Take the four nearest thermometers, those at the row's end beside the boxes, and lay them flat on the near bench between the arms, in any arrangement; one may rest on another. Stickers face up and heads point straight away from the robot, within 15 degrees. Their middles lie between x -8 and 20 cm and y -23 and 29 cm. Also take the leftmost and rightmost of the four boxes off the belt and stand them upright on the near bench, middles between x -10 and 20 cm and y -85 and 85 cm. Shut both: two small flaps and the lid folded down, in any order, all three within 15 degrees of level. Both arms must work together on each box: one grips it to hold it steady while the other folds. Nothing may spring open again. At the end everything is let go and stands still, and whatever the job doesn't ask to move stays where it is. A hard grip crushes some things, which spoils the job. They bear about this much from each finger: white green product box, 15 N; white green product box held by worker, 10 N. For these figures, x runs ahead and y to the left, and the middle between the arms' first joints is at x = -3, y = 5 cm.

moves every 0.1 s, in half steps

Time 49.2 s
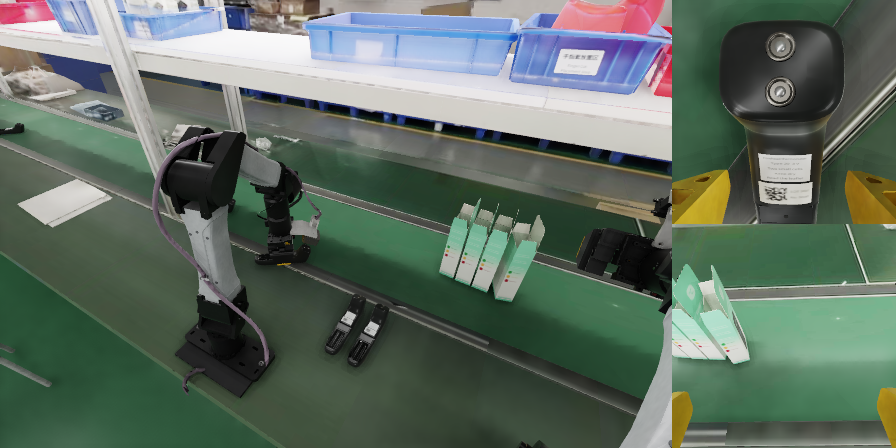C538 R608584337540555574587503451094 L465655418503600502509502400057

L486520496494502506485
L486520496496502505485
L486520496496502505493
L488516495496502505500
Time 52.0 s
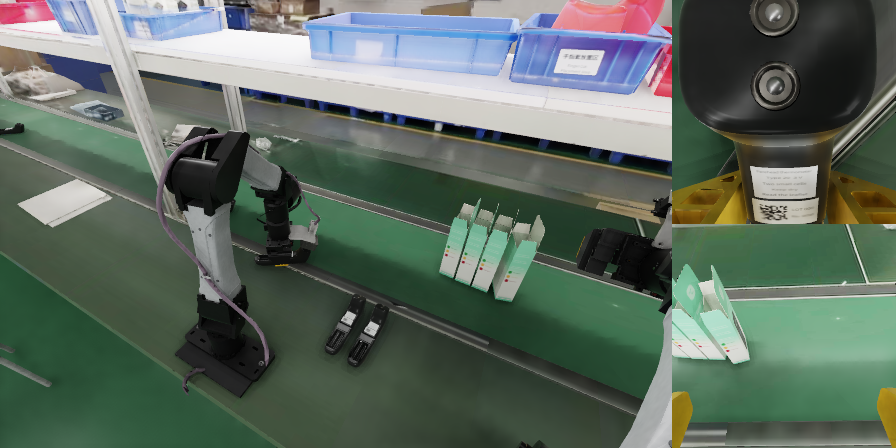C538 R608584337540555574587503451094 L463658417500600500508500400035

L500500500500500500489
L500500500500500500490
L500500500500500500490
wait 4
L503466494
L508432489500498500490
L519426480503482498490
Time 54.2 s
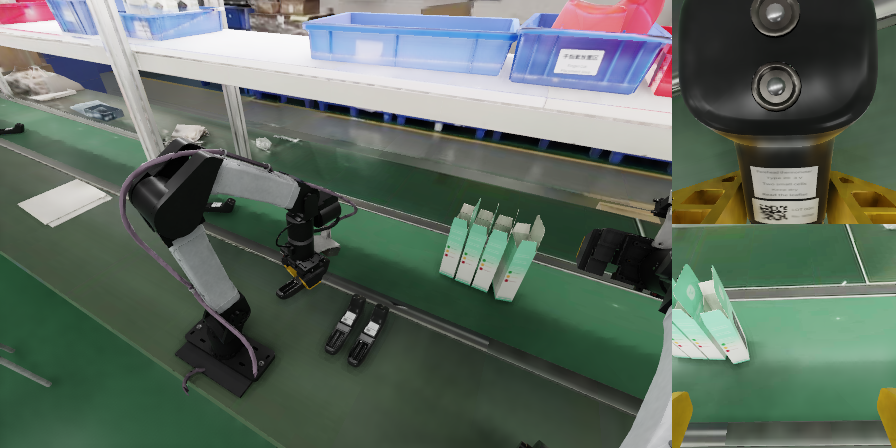C538 R608584337540555574587503451094 L481649387499600499570500429035

L534488438503434498490
L535492432503448498490
L536496434503462498490
L533498440503472498490
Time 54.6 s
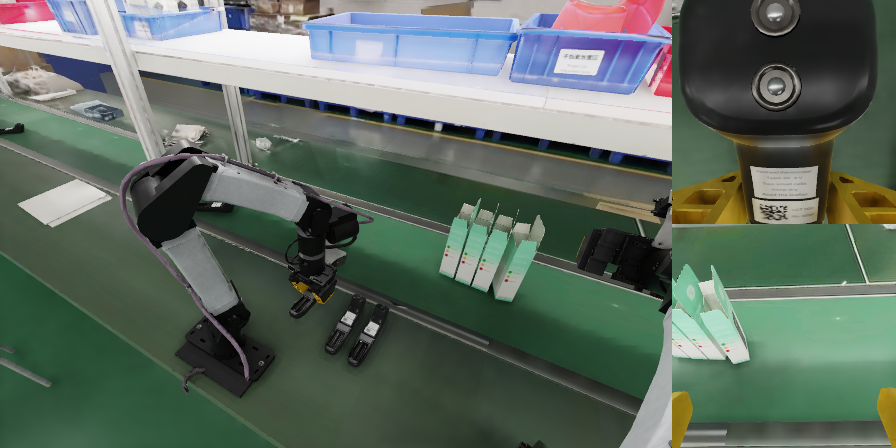C538 R608584337540555574587503451094 L487650376498600499582501443035

L525496454503478496490
L514508472503482496490
L510518485503488496490
L506520490502492499490
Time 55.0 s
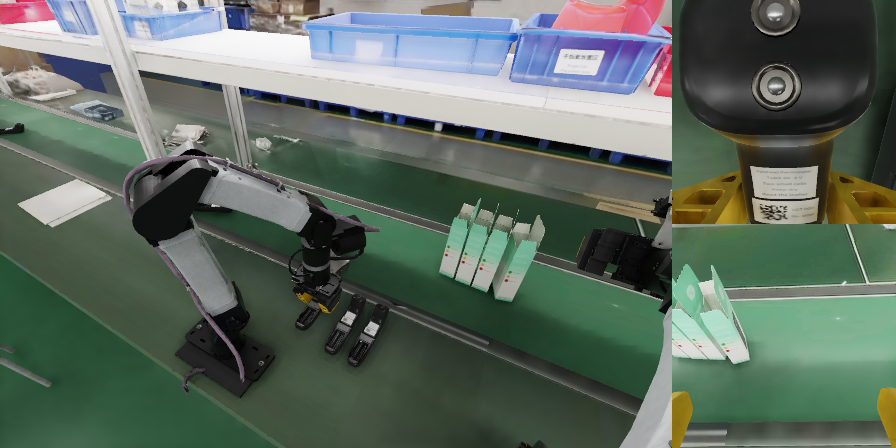C538 R608584337540555574587503451094 L489651372499600500586501449035

L504518491
L504518491
L504516491
L502514492
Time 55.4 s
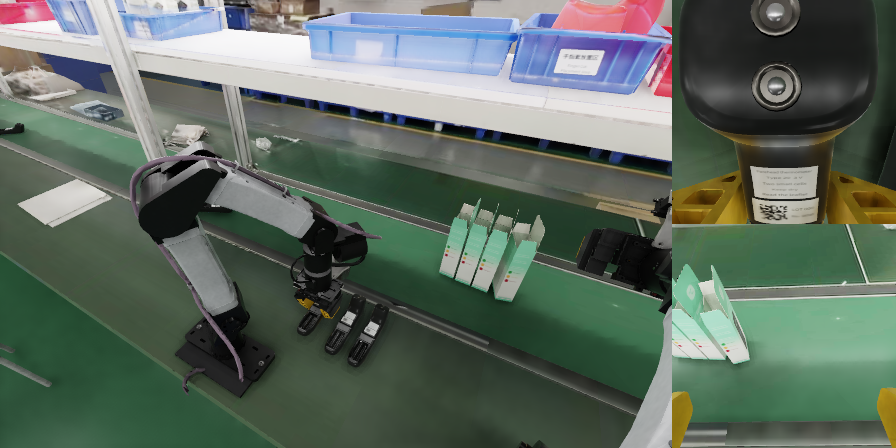C538 R608584337540555574587503451094 L490655371499600500586501450035

L502514492
L503512494
L503506496
L503502496
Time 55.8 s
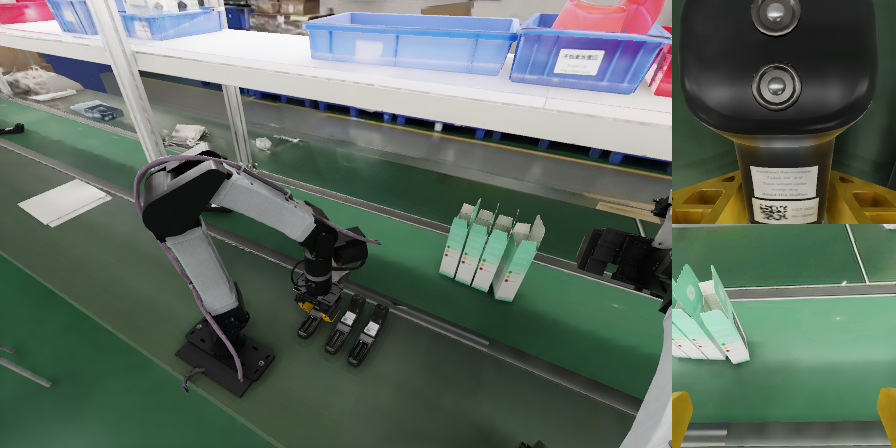C538 R608584337540555574587503451094 L489657370498600500587501450035

L503498496
L503498496
L503498496
L503498496
hold
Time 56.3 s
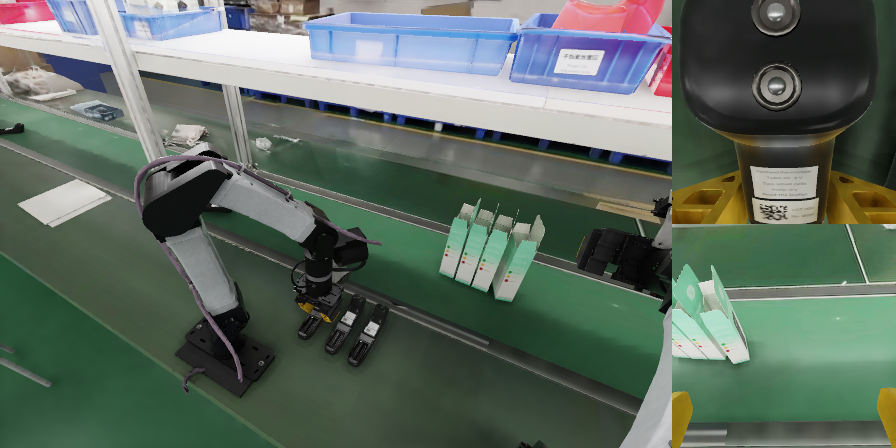C538 R608584337540555574587503451094 L490657370498600500587501450035

hold
hold
hold
hold
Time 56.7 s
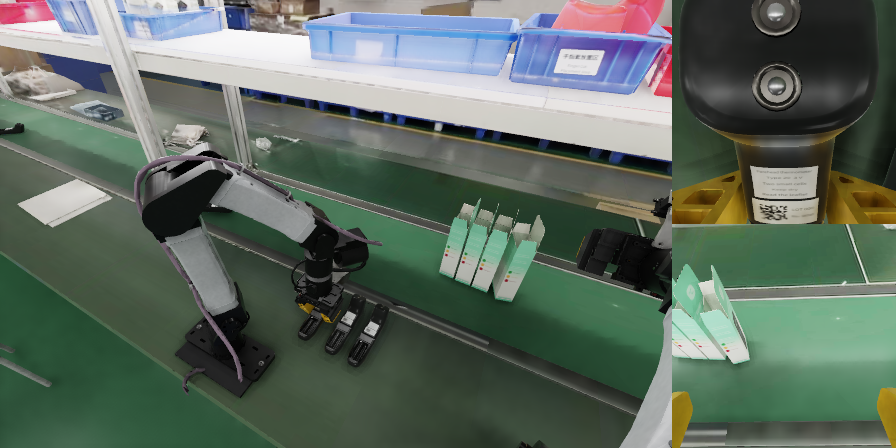C538 R608584337540555574587503451094 L490657369498600500587501451035

L501498502502500499514
L501498502502500499514
L501498502502500499510
hold
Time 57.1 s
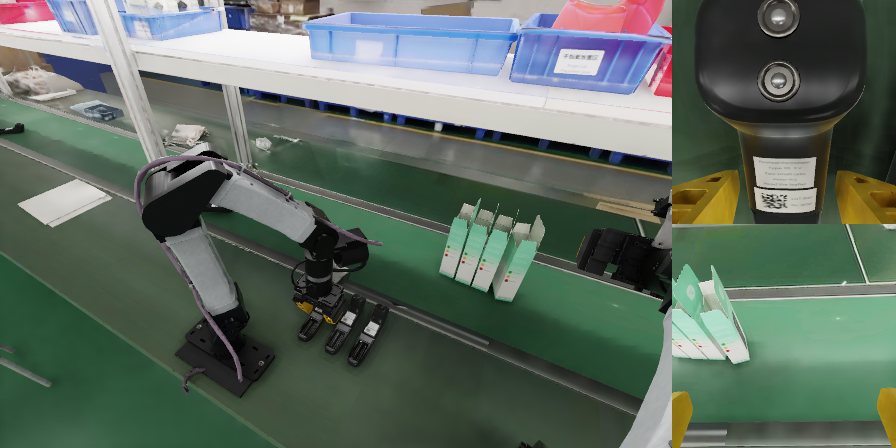C538 R608584337540555574587503451094 L490657370498600500587502451047

hold
hold
L500458500
L498418501
L494410526503506496500
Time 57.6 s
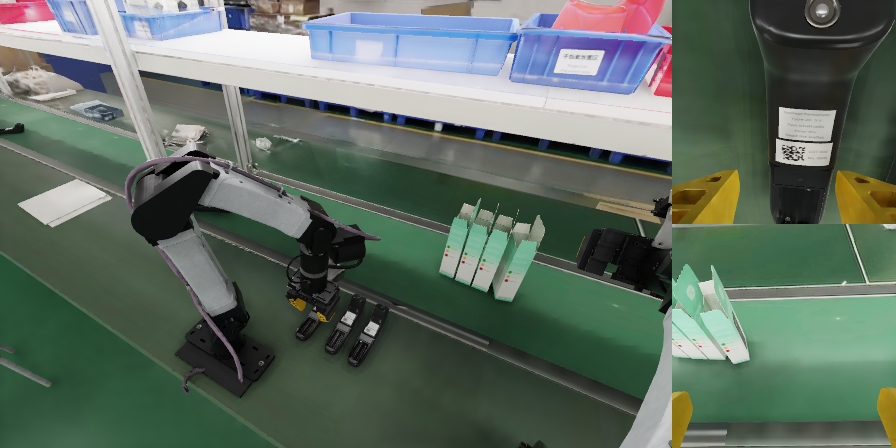C538 R608584337540555574587503451094 L486653368493600499587505451048

L499422556506512490500
L479442565506518494500
L466462570506526499500
L463472573506532499500
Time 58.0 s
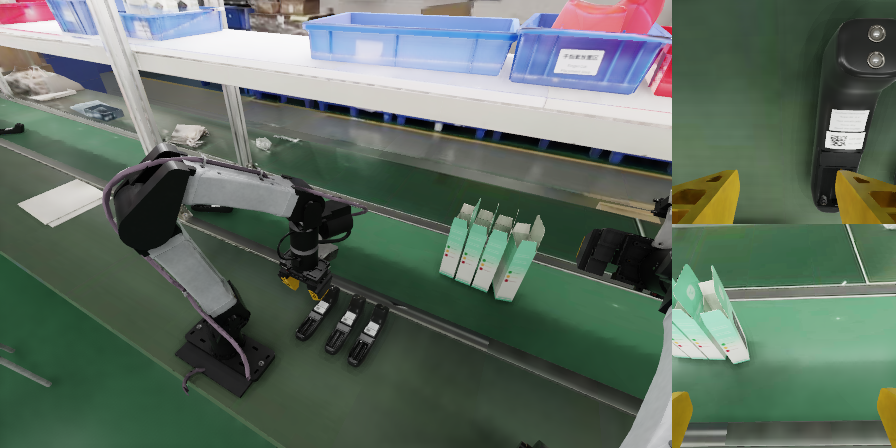C538 R608584337540555574587503451094 L481644377496600501585504448048

L458480576505534502500
L469482559504532500500
L467484560504532500500
L464484566505532502500
